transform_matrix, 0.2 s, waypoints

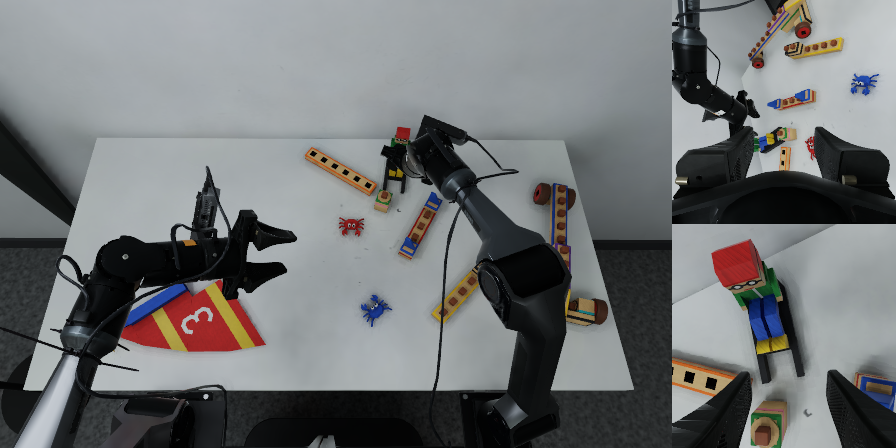R 500 -154 106, 44 -2 -90, -34 -93 -14, 51. L 230 92 282, 29 -81 -52, -58 28 -77, 53. Camera -4 14 884, 42 -1 -91, 1 -100 1
right matrix: 0.832 -0.341 0.438 0.500 -0.369 -0.929 -0.023 -0.154 0.415 -0.143 -0.899 0.106; gripper: 0.051
left matrix: -0.763 -0.577 0.291 0.230 -0.521 0.283 -0.805 0.092 0.382 -0.766 -0.516 0.282; gripper: 0.053

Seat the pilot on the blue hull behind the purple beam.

right matrix: 0.849 -0.205 0.487 0.515 -0.193 -0.978 -0.076 -0.139 0.492 -0.030 -0.870 0.091
left matrix: -0.764 -0.577 0.290 0.230 -0.520 0.284 -0.805 0.092 0.382 -0.766 -0.517 0.282; gripper: 0.052
